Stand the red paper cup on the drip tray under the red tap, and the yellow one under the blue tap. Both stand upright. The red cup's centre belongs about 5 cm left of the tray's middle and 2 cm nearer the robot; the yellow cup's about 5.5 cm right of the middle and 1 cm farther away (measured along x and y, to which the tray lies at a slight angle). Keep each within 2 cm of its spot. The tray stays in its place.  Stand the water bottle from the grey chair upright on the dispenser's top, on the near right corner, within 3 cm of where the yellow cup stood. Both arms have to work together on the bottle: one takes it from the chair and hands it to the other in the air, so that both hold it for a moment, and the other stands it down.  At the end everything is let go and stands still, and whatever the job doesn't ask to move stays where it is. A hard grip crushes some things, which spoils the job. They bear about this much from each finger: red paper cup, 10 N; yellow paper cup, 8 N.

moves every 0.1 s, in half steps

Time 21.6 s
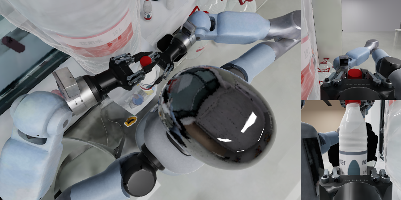C580 R494638288432508427426500568059e635630339 L505601297578527556558500419032e411617180

L499500499500500500527
L497500500500500500524
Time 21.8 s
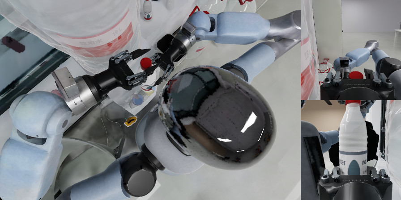C580 R495639288433509426426501567059e636630339 L505600297578527556558501419053e411617180

R497494503 L499504499500500500508e509484484
R509494520501508501490 L481506488e517488464
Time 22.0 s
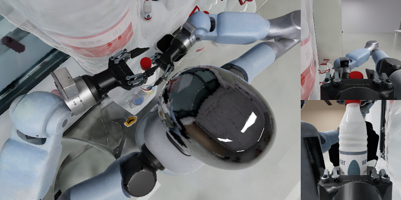C580 R495639288432509427427501568059e637630337 L505600297578527556558501419057e412616178

R521496536501512501490 L467506474
R537498554501516501490 L441502461
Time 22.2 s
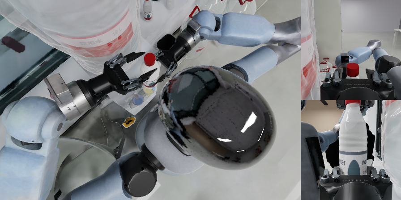C580 R498638292429509430430500571059e641631330 L501601293578527556558501418057e415618173

R546498568501520501490 L422500449
R539500581500524500490 L415498447
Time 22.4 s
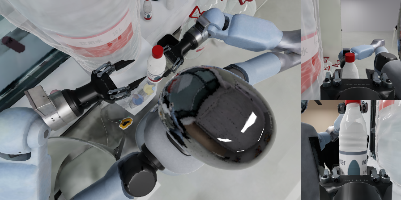C580 R503638299424508435435500576059e646632320 L493601287578527556558501418057e418621166

R532502580500524500490 L419498449
R511506576500522500490 L437498462
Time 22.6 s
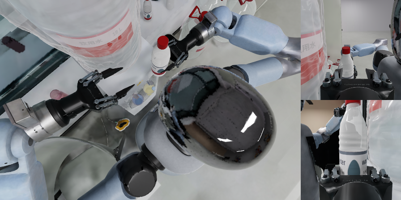C580 R505639307419509442441500581059e649633314 L485600282578527556558501419057e421624161

R492508572500520500490 L454498476
R478512567500518500490 L477502487
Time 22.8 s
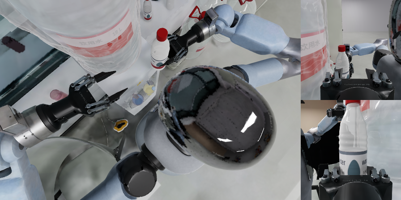C580 R504640314415509447447500585059e649633313 L482600280578527556558501419057e422625159

R471512563500516500490 L491502497
R476516546500512500490
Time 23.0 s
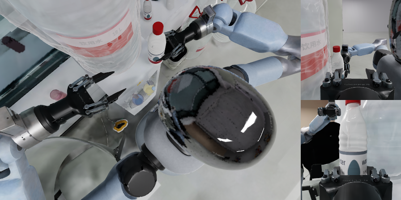C580 R501641319413509452452500588059e648632315 L481600280578527557559501419057e423625159

R481518535500508500490
R491520519 Le505490494
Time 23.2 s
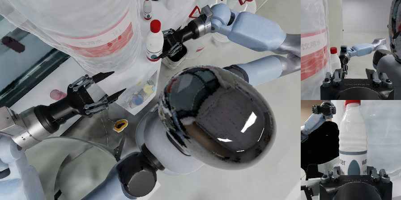C580 R500643322412509454454500589059e647632317 L481600280578527557559501419057e423625159

R496520510 Le505490494
R499512507
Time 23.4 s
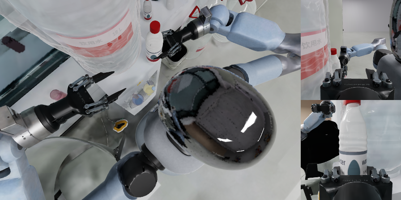C580 R500645322412509454454500589059e647632317 L481600280578527557559501419057e423624158

R499504504
R499502504
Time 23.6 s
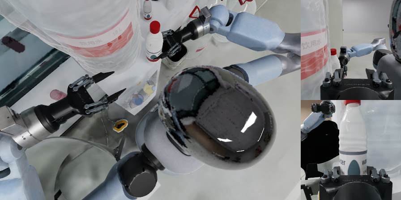C580 R499645322412508454454500589059e647632318 L481600280578527556558501419057e423624158

R499502504
R499502504
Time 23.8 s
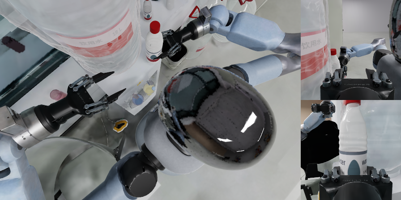C580 R499645322412508454454500589059e647632318 L481600280578527556558501419057e423624158

R499502504
R499502504
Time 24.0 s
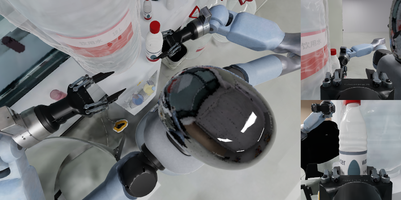C580 R499645322412508454453500589059e647632318 L481600280578527556558501419057e423624158

hold
hold
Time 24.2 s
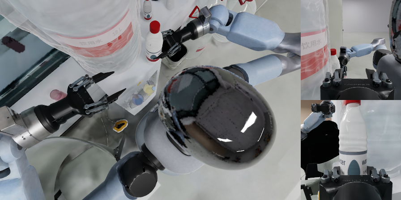C580 R499645322412508454453500589059e647632318 L481600280578527556558501419057e423624158

hold
R500502503500502500519
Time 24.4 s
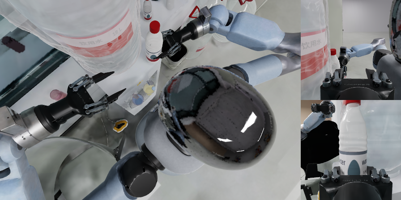C580 R499645323412508454454500589060e647632318 L481600280578527556558501419057e423624158

R501502501500502500519
R503502503501500499517
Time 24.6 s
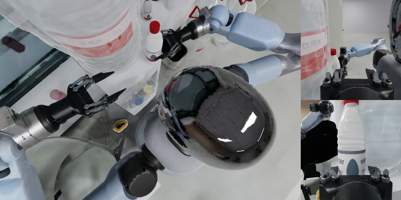C580 R499645323411509455455500589074e647632318 L481600280578527556558501419057e423624158

R503498497500498500506
R517496505
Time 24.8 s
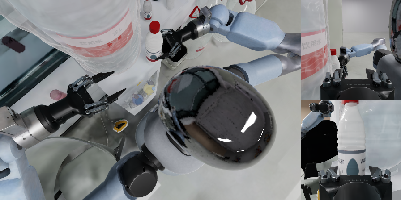C580 R500645323412509454454500589077e647632317 L481600280578527556558501419057e423624158

R531494510
R553492531
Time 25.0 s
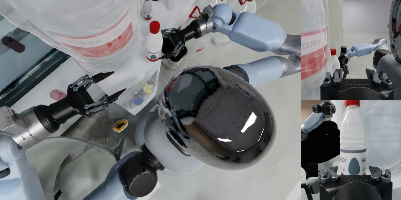C580 R504645325412508453453500588077e649632314 L481600280578527556558501419057e423624158

R568492539
R569492546
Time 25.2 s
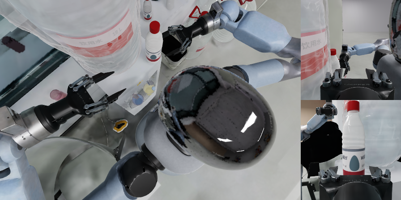C580 R511644328412508453453500588077e650632309 L481600280578527556558501419057e423624158

R568492542
R552494532
